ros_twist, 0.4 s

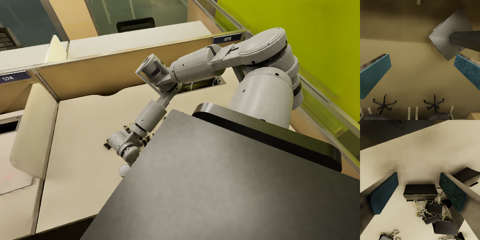R 298 -207 22, 0 0 -100, 88 47 0, 62. L 414 411 400, -4 -5 -100, -66 -74 6, 94. Base. Head -63 52. Camera 28 -58 861, 29 -53 -80, -89 -45 -2

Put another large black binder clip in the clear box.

right_twist: {linear: {x: 0.007, y: -0.018, z: -0.006}, angular: {x: 0.01, y: 0.00, z: 0.02}}
right_gripper: {position: 0.061}
left_twist: {linear: {x: 0.000, y: 0.000, z: 0.000}, angular: {x: 0.00, y: 0.00, z: 0.00}}
left_gripper: {position: 0.094}
cmd_vel: {linear: {x: 0.000, y: 0.000}, angular: {z: 0.000}}
head: {pan: 0.00, tilt: 0.00}
